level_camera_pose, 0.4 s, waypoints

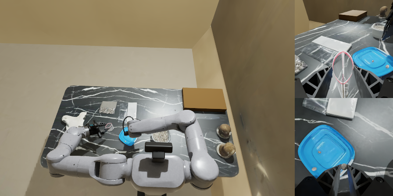R -93 1226 477, -5 97 24, 98 1 18, 9. L -289 1216 531, 78 43 45, 49 2 -87, 33. Camera 1305, 0 84 54, 100 0 0
R477807369495597524598501518009 L428804383578543545549502413033

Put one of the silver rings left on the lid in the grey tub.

R507803372496597524598500517001 L427809382578545544550498413020
